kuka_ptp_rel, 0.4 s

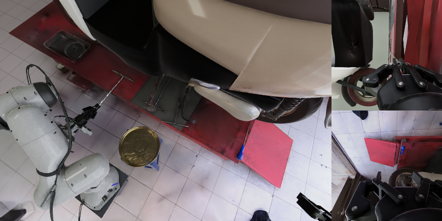R joints -4 -62 -7 -159 -3 126 -8, 352 -394 729, 48 0 -88, 2 100 1, 89. L joints 62 54 17 -127 -97 77 86, 321 673 333, 98 -19 -1, -2 0 -100, 16. Camera 179 47 1296, 34 20 -92, 52 -86 0

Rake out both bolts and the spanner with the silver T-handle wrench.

L: PTP_REL {A1 -0.28, A2 -0.42, A3 0.23, A4 -0.30, A5 -0.09, A6 -0.08, A7 -0.17}
L: GRIP(0.0)
